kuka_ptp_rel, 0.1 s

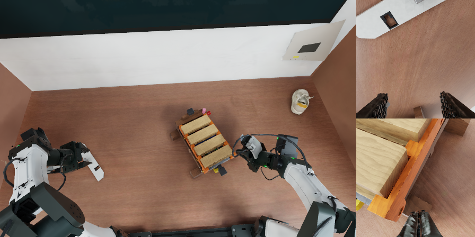R joints -19 81 36 -21 -46 -57, 298 -224 103, 50 57 -65, 75 -66 -1, 0. L joints 36 105 79 -63 24 -65, 311 395 128, 27 -33 -91, 95 22 20, 48. Camera 57 43 865, 48 -3 -88, -7 -100 -1

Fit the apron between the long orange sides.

L: PTP_REL {A1 2.26, A2 3.20, A3 2.26, A4 0.56, A5 0.75, A6 -3.99}
L: GRIP(47.0)
